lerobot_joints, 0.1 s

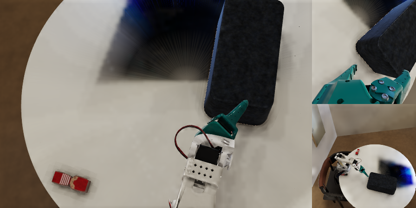R joints 17 -41 52 46 -29, 189 -61 85, 51 -16 -84, 53 -72 45, 75. Camera 1 1 775, 31 7 -95, 1 -100 -7
{"j1.pos": 17.0, "j2.pos": -40.5, "j3.pos": 52.4, "j4.pos": 45.8, "j5.pos": -29.2, "grip.pos": 65}

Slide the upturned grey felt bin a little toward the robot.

{"j1.pos": 18.1, "j2.pos": -41.1, "j3.pos": 52.5, "j4.pos": 46.2, "j5.pos": -11.2, "grip.pos": 66}
